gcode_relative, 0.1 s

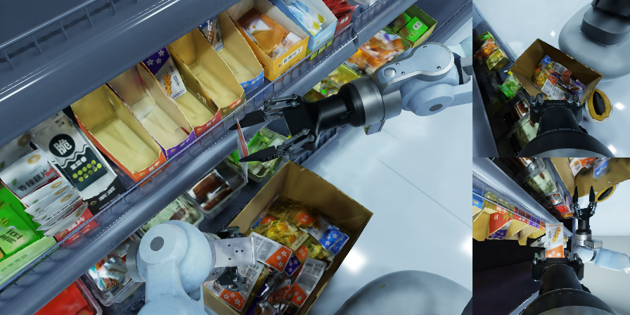R 468 52 682, 49 84 -23, -87 48 -8, 57. L 386 117 418, -3 -42 -91, -74 62 -26, 72. Camera 228 291 1179, 38 -37 -85, -69 -72 0

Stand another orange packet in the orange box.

T1 G91 G1 X15.3 Y10.6 Z5.9 A0.5 B1.5 C-3.8 S52.1
T2 G91 G1 X-1.2 Y-11.6 Z-18.5 A2.9 B-1.8 C-4.4 S71.9
